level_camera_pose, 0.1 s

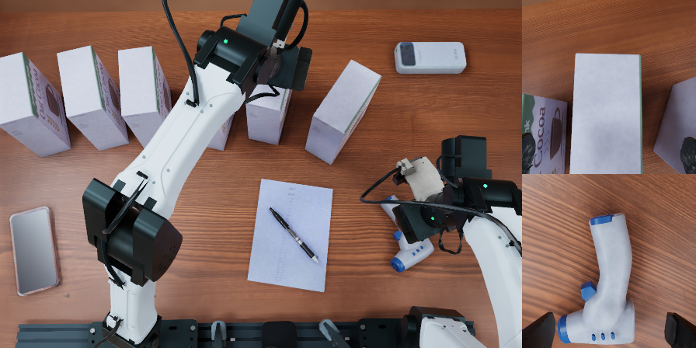R 284 809 184, -5 99 14, 91 -1 40, 69. L 14 677 429, 16 84 52, 96 -2 -26, 94. Camera 911, -1 95 31, 100 1 0
R571702296495599514591499540069 L503669357516584552596498474094

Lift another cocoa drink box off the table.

R570701296493599515591500541070 L504676358514585551597499474094
